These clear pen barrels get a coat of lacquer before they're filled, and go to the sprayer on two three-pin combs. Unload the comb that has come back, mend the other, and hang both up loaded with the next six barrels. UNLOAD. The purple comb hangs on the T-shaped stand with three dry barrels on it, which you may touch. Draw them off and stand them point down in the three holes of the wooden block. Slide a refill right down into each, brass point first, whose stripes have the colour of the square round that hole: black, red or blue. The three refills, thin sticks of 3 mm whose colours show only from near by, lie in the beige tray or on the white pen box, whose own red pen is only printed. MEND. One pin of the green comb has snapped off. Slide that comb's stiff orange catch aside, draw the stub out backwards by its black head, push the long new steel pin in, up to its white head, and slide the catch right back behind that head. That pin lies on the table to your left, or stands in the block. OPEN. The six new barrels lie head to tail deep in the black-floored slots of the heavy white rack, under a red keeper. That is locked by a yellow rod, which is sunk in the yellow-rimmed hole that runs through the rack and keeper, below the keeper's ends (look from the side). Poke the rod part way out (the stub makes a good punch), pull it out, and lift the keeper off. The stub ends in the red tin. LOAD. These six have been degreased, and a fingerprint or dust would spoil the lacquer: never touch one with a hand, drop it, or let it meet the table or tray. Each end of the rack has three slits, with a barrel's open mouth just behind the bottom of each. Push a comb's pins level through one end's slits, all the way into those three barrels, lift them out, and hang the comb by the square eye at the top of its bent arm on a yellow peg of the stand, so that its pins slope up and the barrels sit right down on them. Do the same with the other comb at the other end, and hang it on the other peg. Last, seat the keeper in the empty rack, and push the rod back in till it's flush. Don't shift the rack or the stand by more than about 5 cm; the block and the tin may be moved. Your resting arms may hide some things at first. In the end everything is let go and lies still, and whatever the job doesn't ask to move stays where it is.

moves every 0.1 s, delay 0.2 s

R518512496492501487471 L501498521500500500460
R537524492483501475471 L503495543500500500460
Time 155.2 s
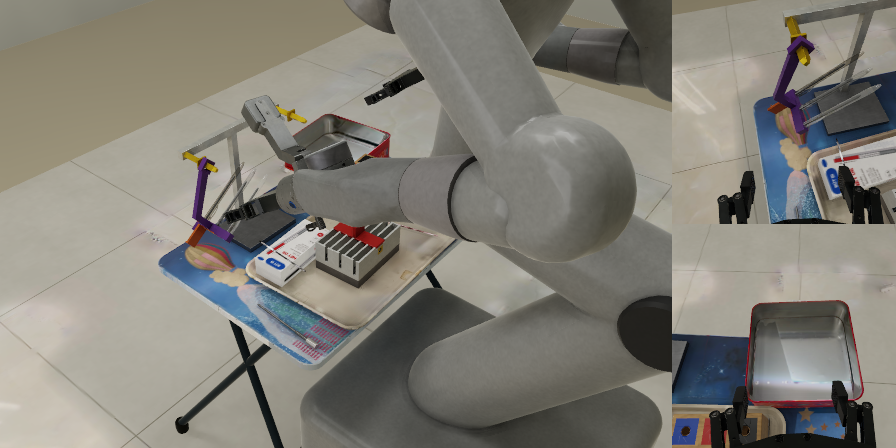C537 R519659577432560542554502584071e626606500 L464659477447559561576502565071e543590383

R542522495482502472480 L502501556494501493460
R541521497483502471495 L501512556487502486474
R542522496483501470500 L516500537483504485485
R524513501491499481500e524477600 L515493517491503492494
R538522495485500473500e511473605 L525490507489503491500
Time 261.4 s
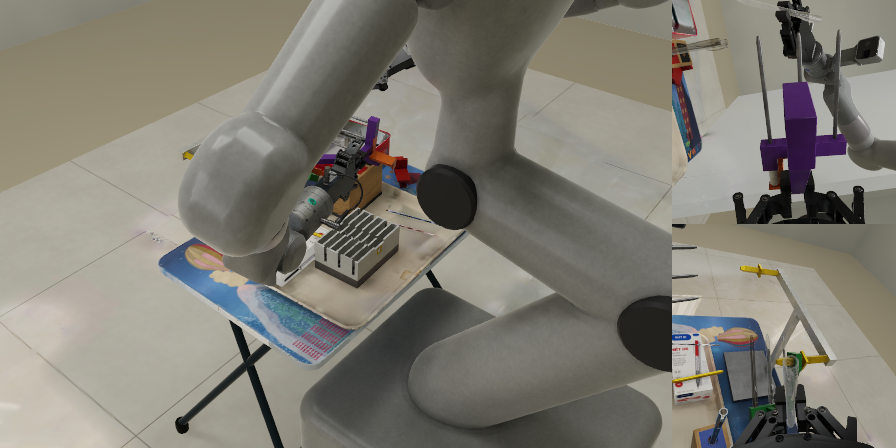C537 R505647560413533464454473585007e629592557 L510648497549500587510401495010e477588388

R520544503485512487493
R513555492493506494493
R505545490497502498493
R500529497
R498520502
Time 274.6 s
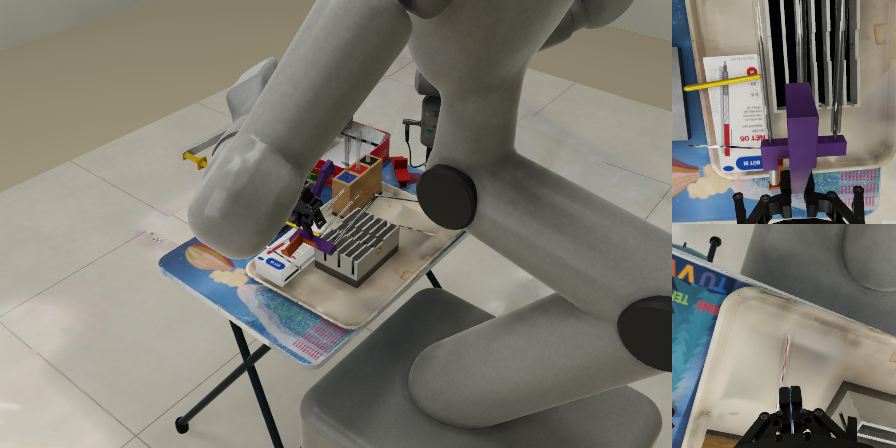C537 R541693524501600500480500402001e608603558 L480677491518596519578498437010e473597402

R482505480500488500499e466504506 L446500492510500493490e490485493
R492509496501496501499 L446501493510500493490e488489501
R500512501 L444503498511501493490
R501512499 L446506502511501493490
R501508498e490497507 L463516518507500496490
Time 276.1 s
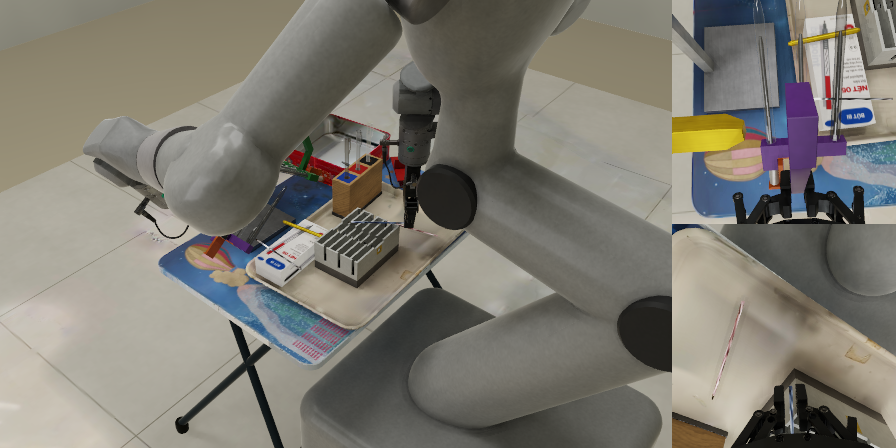C537 R533697516500600500496500400009e594606560 L446684496536584541575500434010e466597413

R504503499
R502502499500500500490
R502502499500500500490
R502501498
R502501499
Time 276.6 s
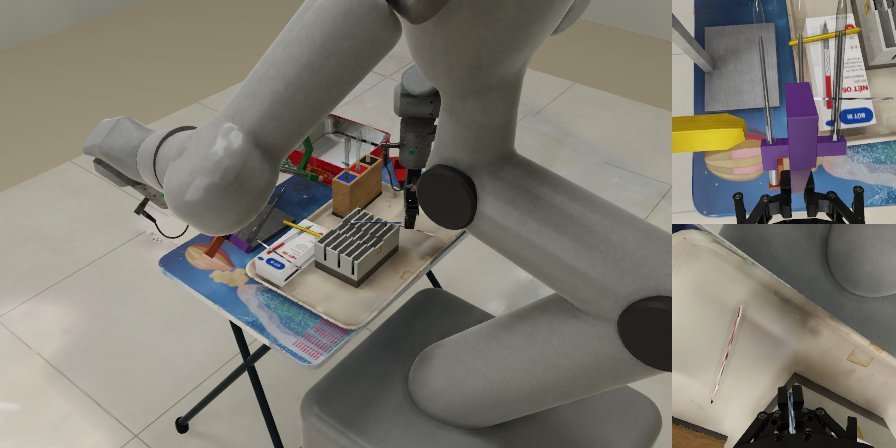C537 R533699516500600500496500400001e594606560 L446684496536584541575500434010e466597413

R502501499
R502501498
R502491498
R502481498
R500486499e498494509
R500496500e496495507 Le496496499
Le496496499
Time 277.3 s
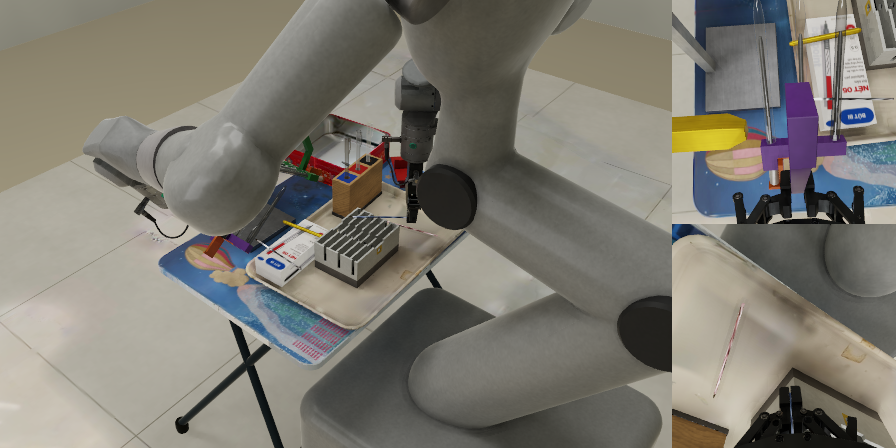C537 R534694515500600500496500400001e594605561 L446684496536584541575500434010e466596412

hold
hold
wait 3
L496499502
L493498504500499500490
L492499506
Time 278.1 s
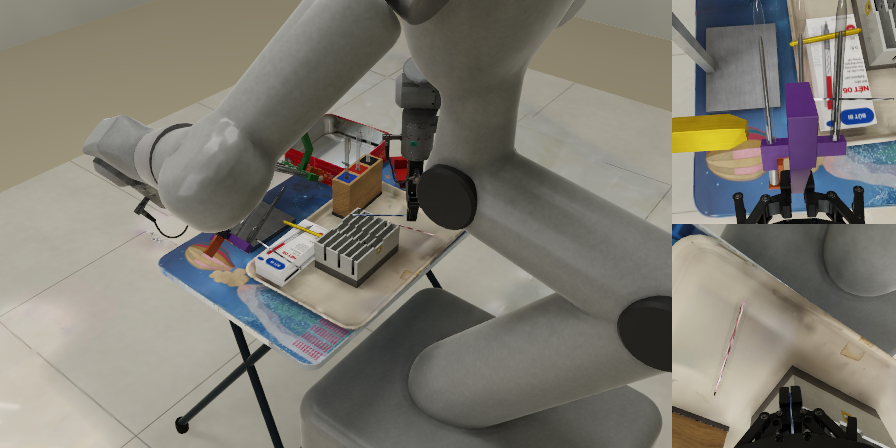C537 R534694515500600500496500400001e593604562 L445684496536584542575500434010e465595413

L493500507
L492500508
L492500507
L491501508e492495513
L490501509e491495514
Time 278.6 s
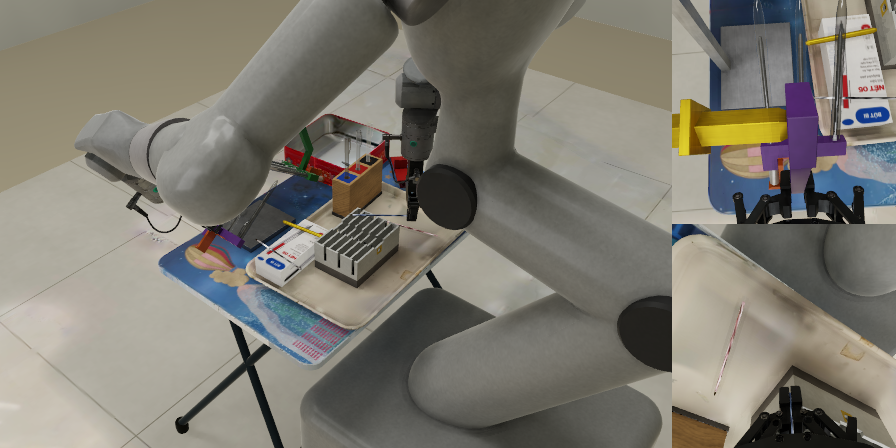C537 R534694515500600500496500400001e593604562 L441684500536584542576500435010e464596418

L488500509
L490500509
L495501505
L499501501
L501501499
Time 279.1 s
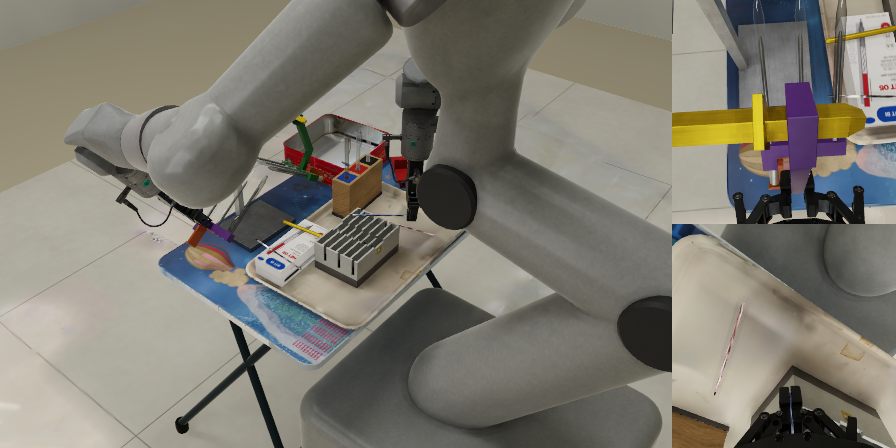C537 R534694515500600500496500400001e594604562 L436684504535583542576501435010e461595423

hold
R506490511498514501499 L500501499500500500523
R513481521496528503499 L500501499500500500523
R516480530494534503499 L496499495500500499519
R516483529492534503499 L492497490
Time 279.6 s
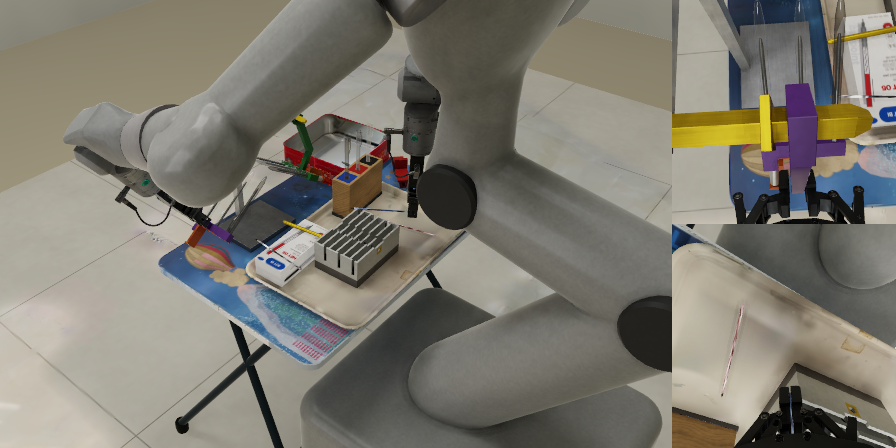C537 R536690519497600498477497403001e600600564 L436684504535583542576501435028e461594424

R512484534492534503499 L488496487
R511484534491534502499 L488496486
R507483536491534501499 L487507474493487497484e497492487
R505484537491534500499 L486519462487474493484e500494482
R502484538490533499499 L510521462484470492489
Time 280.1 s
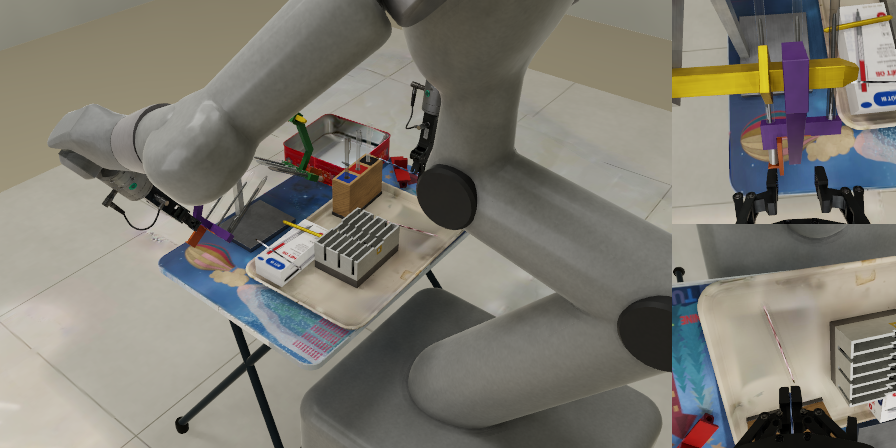C537 R541681534488598485425481437001e618586570 L431683498535583543581497441027e461593419

R500484538489533499499 L537516472486470491500
R498485540489533498499 L555506484488471491500
R498486539488532497499 L557501490487470492500
R496485539487532496499 L560498497489470492500
R496485539487532495499 L560499498490470492500
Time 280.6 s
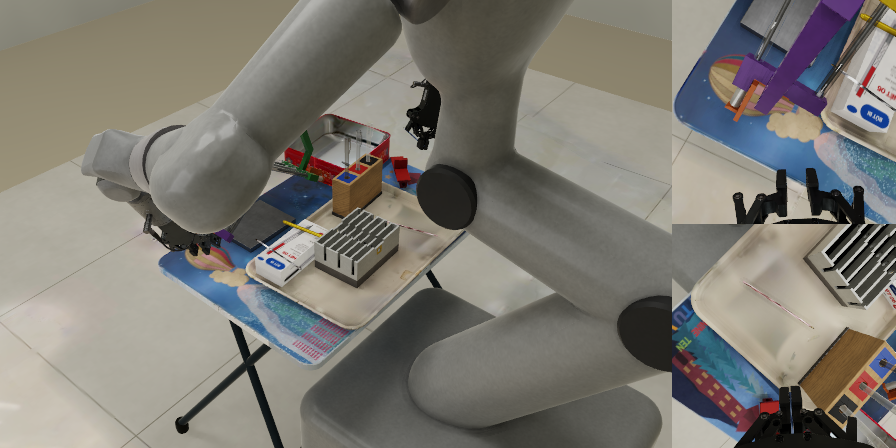C537 R540673551478594473403475495001e626574573 L445688486523590538597476498016e470594404

R494485539487531495499 L560504499490469492500
R492484538486531494499 L560507502491468492500
R485483535485531493499 L559514504493467491500
R478483531484530493499 L556519505494467492500
R483489517491517497499 L536513502496480494500
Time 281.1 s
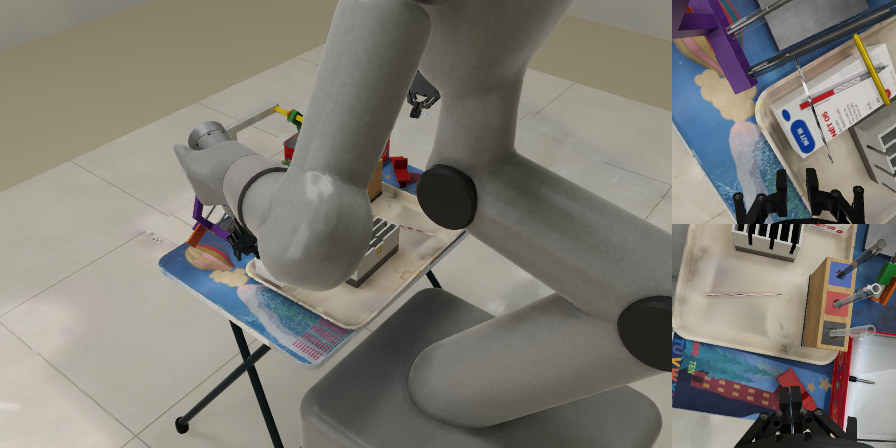C537 R537665568470588463416493553001e627570574 L471690487513594532579471554016e495607399

R492496508498505500499 L517504501499494496500
L499501498
hold
hold
hold
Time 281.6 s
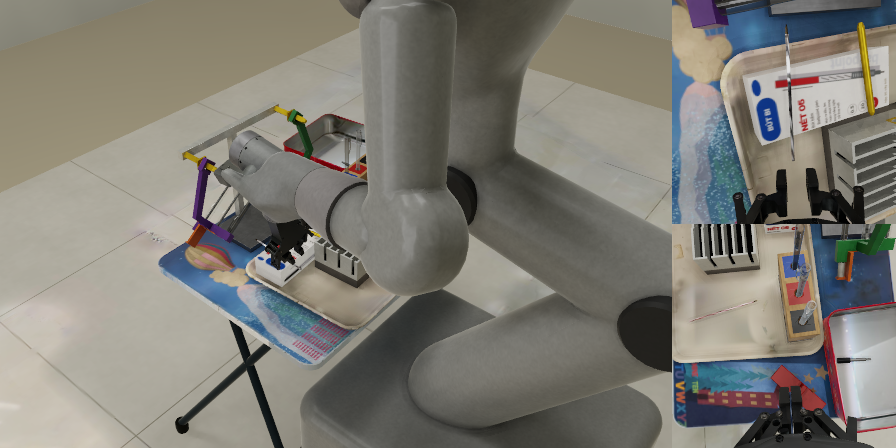C537 R533662572467586461424500566001e625573574 L480694488512594531566469568016e514614404

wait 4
L502507502
L503515504
L503518505
L503518505e483498499
L502514505e481497497
L499511501
L500508503
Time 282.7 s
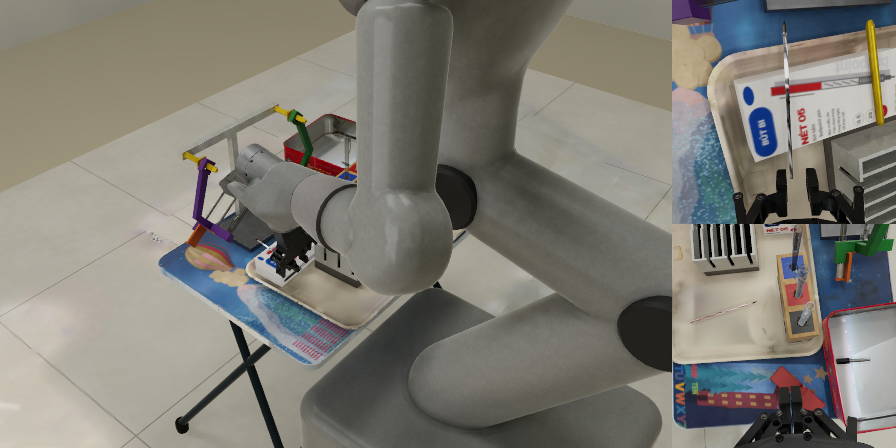C537 R532662572466586461424500566001e625573574 L482701490512594531566469568016e511614405

L501508503
L501505502501500500492e492498499
L500502501501500500492e493498497
L498501498499500501495
hold
